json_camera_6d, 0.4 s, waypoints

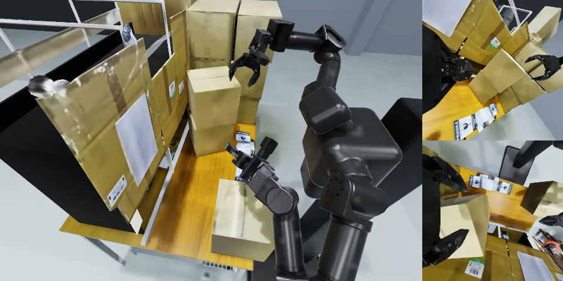R 140 -286 1009, -37 71 60, -92 -19 -34, 103. L 76 26 845, -38 -40 83, 74 41 53, 0. Camera 1041, 1 -70 -72
{"right": {"position": [0.140, -0.286, 1.009], "rotation": [0.128, 0.679, -0.723, -0.920, -0.191, -0.343], "gripper": 0.103}, "left": {"position": [0.076, 0.026, 0.845], "rotation": [0.557, -0.818, -0.144, 0.740, 0.411, 0.532], "gripper": 0.000}}

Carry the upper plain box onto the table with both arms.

{"right": {"position": [0.106, -0.397, 1.116], "rotation": [0.135, 0.801, -0.583, -0.926, -0.106, -0.361], "gripper": 0.103}, "left": {"position": [0.071, -0.104, 0.902], "rotation": [0.562, -0.806, -0.187, 0.727, 0.374, 0.575], "gripper": 0.000}}
